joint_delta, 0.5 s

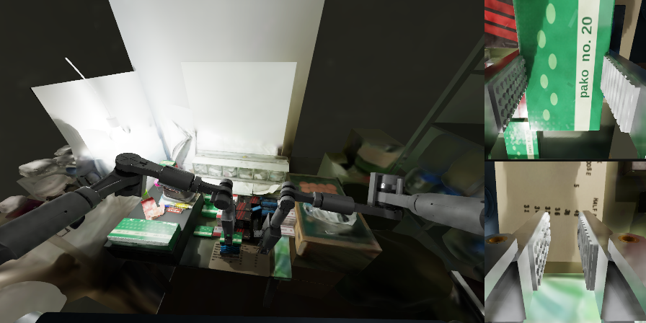R joints -43 81 32 -89 52 77 -11, 392 -75 86, 2 21 -98, 100 -8 1, 20. L joints 5 90 2 -80 -84 68 0, 423 57 116, -1 -1 -100, -100 7 1, 47. Torso joints 180. Base. Camera 55 -2 804, 81 2 -58, 2 -100 0

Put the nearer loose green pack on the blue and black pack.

R500500500500500500500502 L507499504478515498473498 B500500500
